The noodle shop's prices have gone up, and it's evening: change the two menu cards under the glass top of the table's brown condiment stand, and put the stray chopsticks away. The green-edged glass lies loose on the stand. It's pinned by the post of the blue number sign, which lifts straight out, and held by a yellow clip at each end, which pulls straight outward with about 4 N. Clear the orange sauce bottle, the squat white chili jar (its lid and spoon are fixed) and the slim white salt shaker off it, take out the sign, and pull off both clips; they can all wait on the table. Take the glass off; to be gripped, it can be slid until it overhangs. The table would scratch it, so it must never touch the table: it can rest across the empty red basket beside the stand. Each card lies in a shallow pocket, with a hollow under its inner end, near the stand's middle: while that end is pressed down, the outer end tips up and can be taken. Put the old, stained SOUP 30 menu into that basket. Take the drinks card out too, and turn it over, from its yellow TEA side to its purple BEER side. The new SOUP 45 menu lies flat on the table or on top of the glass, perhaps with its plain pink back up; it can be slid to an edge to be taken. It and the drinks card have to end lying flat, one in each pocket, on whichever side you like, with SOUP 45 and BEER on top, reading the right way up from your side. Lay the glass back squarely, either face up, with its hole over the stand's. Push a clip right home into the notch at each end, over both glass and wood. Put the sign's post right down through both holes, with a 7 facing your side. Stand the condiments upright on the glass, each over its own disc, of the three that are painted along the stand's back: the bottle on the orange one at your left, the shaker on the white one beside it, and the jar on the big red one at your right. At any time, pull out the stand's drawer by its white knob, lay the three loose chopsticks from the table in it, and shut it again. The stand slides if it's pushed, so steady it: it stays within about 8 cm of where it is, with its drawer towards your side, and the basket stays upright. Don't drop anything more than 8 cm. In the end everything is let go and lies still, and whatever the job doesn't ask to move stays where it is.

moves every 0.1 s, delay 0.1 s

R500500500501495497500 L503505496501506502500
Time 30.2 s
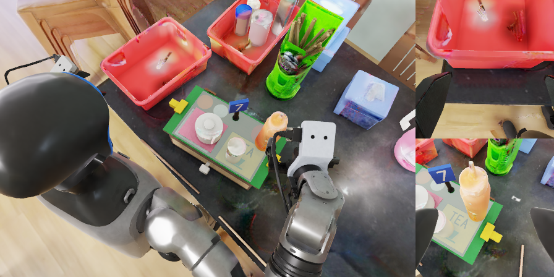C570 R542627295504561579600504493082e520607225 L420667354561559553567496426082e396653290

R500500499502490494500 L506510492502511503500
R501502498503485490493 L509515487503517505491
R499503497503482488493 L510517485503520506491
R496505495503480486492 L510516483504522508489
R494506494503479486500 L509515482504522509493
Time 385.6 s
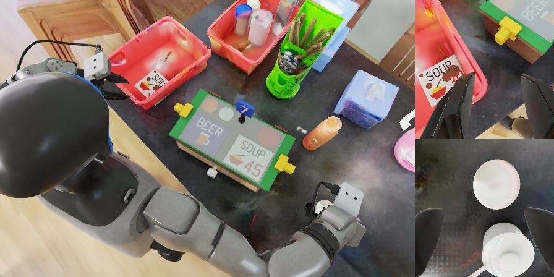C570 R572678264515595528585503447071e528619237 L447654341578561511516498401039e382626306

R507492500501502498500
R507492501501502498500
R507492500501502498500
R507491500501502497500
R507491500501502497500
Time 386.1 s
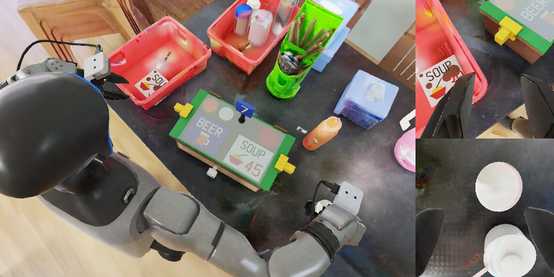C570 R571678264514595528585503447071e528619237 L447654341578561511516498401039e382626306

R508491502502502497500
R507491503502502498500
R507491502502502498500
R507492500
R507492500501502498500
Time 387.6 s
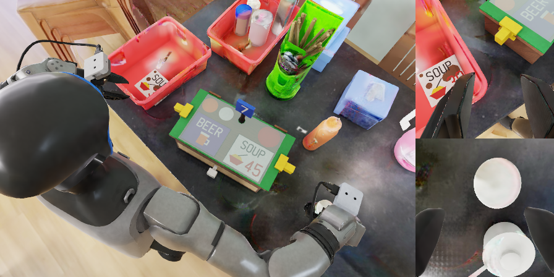C570 R571678263514595527584503447071e528619237 L447654341578561511516498401039e382626306

R507491502502501498500
R507491502502502498500
R507491502502502498500
R508491502502502497500
R508491501501502497500
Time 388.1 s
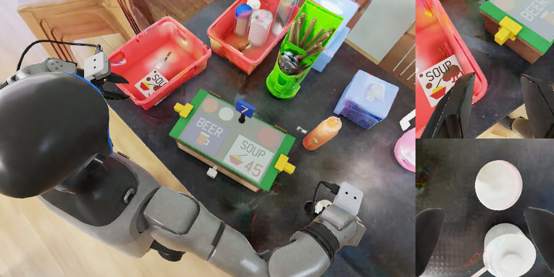C570 R571678264514595528585503447071e529619238 L447654341578561511516498401039e382626306

R507491501501502497500
R516496505502503496500
R522499508502503495500
R522500504501503495500
R514506495498503497500
R511507496499503498500
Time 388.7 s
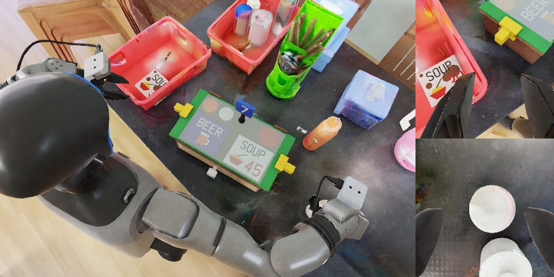C570 R576680267517594530584502447071e530622242 L447654341578561511516498401039e382626306

R510505500500503497500
R509501497500503497500
R509499498500502498500
R509499500501502498500
R509501499500502498500
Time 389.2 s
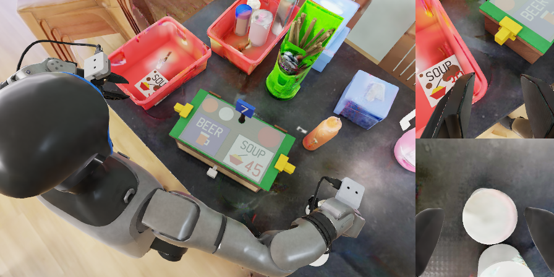C570 R577684268518594529584501446071e530625244 L447654341578561511516498401039e382626306

R508502498500503498500
R509501499500503497500
R508499498500502498500
R507495497501502498460
R507494497501502498460
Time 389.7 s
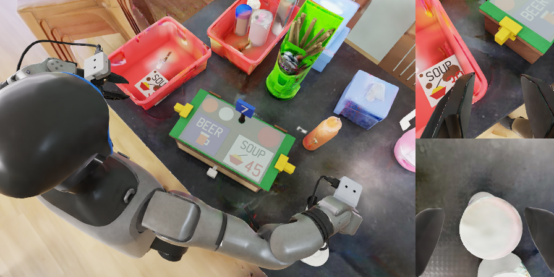C570 R577687269518594529584500446064e530627247 L447654341578561511516498401039e382626306

R506494498501502498461
R507492500502503498480
R507492499501503498485
R506492499502503498485
R506492499502503498485
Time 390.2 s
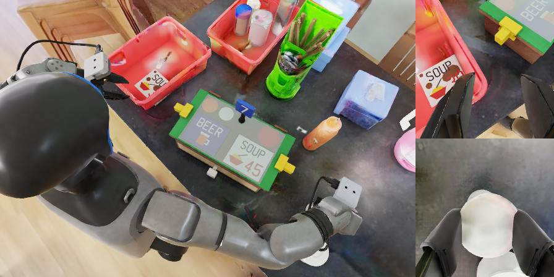C570 R577688268518594528584500446035e530627247 L447654341578561511516498401039e382626306

R507492500502502498490
R507492499502503498490
R507492499501503498490
R506492500502502498490
R506492499501502498490
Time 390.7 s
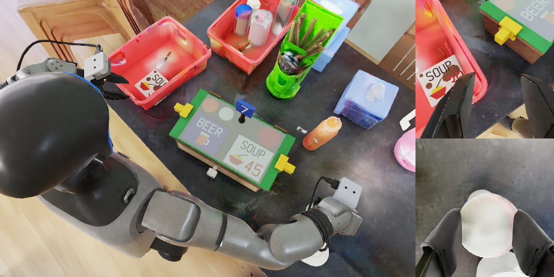C570 R577688268518594528584500446035e530627247 L447654341578561511516498401039e382626306

R507492500502502498490
R507492499502503498490
R507492499502503498490
R506492500502503498490
R507492499502503498490
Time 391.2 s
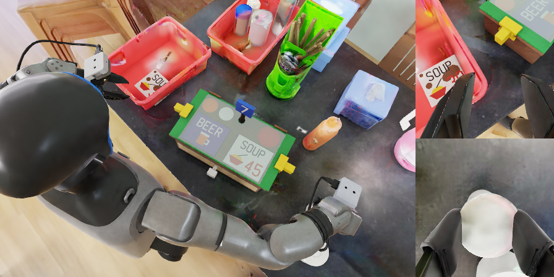C570 R577688268518594528584500446035e530627247 L447654341578561511516498401039e382626306

R506492499502503498490
R507492499502503499490
R506492499502503499490
R507492499501503498490
R507493498501502498490
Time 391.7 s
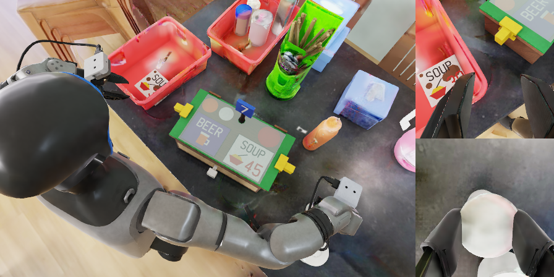C570 R577687269518594528584501446035e530627247 L447654341578561511516498401039e382626306

R507492499501502498490
R507492498501502498490
R507492499501502498490
R507492499501502498490
R507478501501502498490
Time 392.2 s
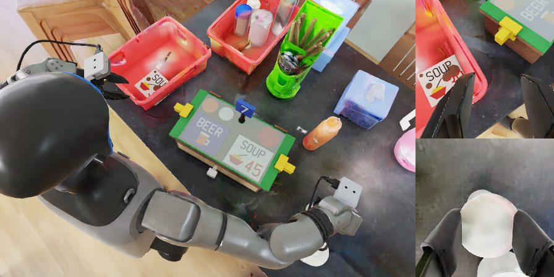C570 R577688269517594528584501446035e531627247 L447654341578561511516498401039e382626306

R507464502501501498490
R503455521501494498490
R500455540502487499490
R496458546500482500490
R495462537497481499490
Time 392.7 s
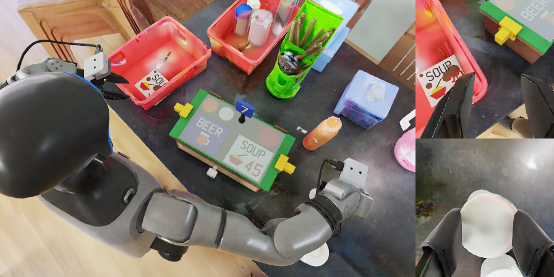C570 R577674280513594533591502458035e532621250 L447654341578561511516498401039e382626306

R490466529496482499490
R486467528496482498490
R481470525498483499490
R480471522499484499490
R483477516500488499490
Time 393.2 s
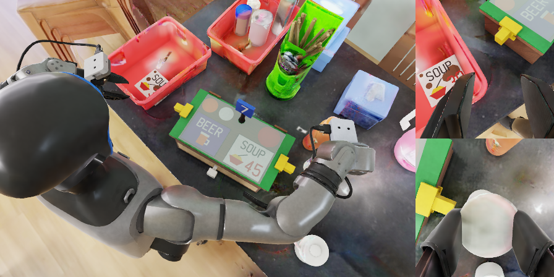C570 R569662296502595531599501490035e533616258 L447654341578561511516498401039e382626306

R481477516501488499490
R477476516501487499490
R480478514502489499490
R477479513502488499490
R474480512503488500490
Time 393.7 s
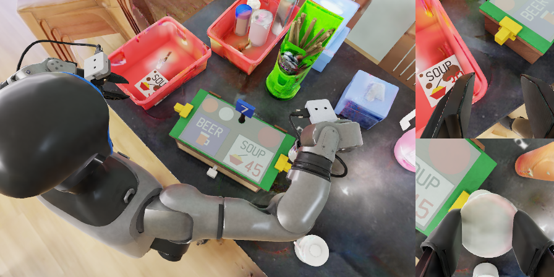C570 R557656303494596527599503513035e533613259 L447654341578561511516498401039e382626306

R475479512503488500490
R472481510503489500490e499486497
R469482510504488500490e499485497
R466485509503488501490
R463489508502487502490
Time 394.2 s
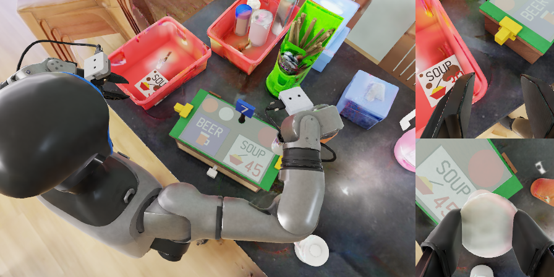C570 R544651307487596525594503535035e533610259 L447654341578561511516498401039e382626306

R464487509503487501490
R464488509504488501490
R463489509504488501490
R462489510505487502490
R465489511505488502490e499494511
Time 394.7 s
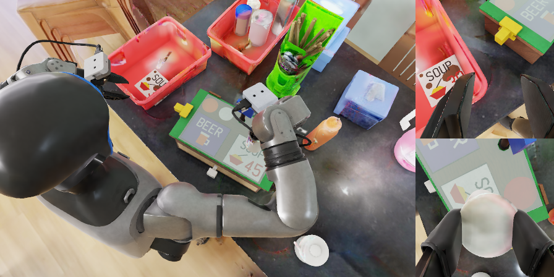C570 R527650309480596520583506555035e533609261 L447654341578561511516498401039e382626306

R465491513505488501490e498495515
R463495513503487502490
R467499511502488502490
R473500518504488501490
R475501525505486501490
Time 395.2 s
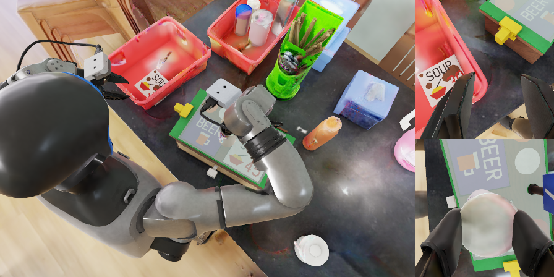C570 R510651313473595516568507573035e532610270 L447654341578561511516498401039e382626306

R482500524505489501490
R495500532506491500490
R501501538506491500490
R503500538506492500490
R508499534506495500490
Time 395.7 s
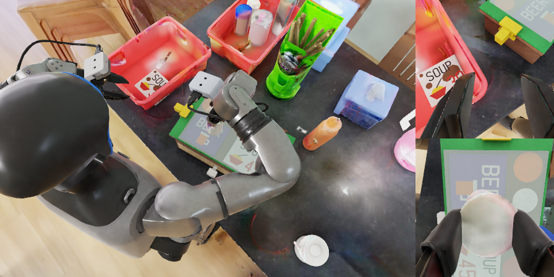C570 R503655323469594511551507586035e529613279 L447654341578561511516498401039e382626306

R511497530506497500490
R511495528506497500490e494493510
R509492523505499500490e495491507
R507491519505500501490
R505492516504500502490
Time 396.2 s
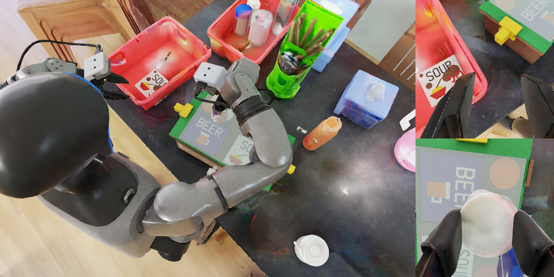C570 R506659332470595511544504590035e527613284 L447654341578561511516498401039e382626306

R505490517505500501490
R505490516505500501490
R506489517505501500490
R506489516505501501490
R506489516505501501490
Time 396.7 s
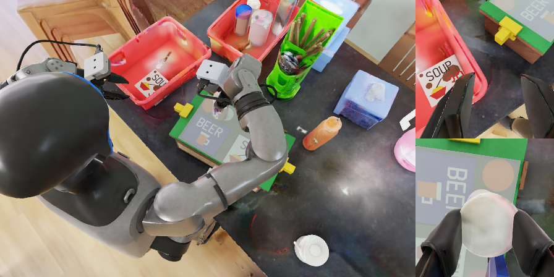C570 R507660335468594510542505591035e525613287 L447654341578561511516498401039e382626306

R505487513505501501490e498491503
R503487511505501501490e499490502
R501487508504502502490
R501488507504502502490
R502487508505503502490
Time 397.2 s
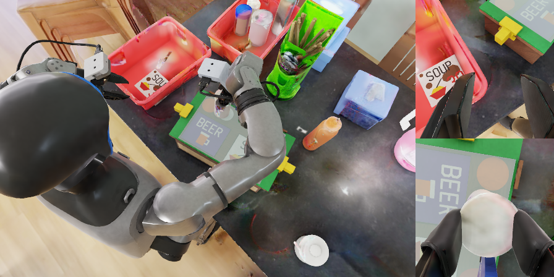C570 R508661336469595509540504591035e524613288 L447654341578561511516498401039e382626306

R501486509505502502490
R500486509505502502490
R500486509504502502490
R500486509504502502490
R500486509504502502490
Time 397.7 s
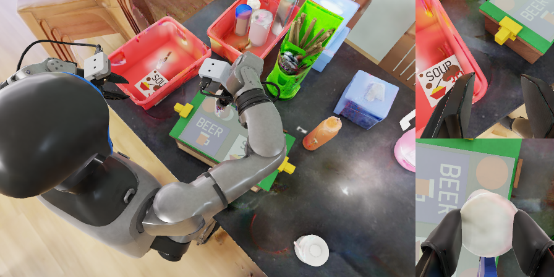C570 R508661336469595510541504591035e524612288 L447654341578561511516498401039e382626306

R500486509505502501490
R500486509505502501490
R500486508505502501490
R501486509505502502490
R501486509505502502490
